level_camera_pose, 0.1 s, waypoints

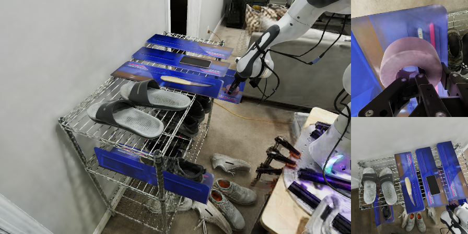R 342 735 1003, -24 96 17, -54 2 -84, 23. Camera 641, 0 69 72, 100 0 0
R585684501476596517446502416023

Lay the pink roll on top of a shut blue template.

R586682499476596516445500416000
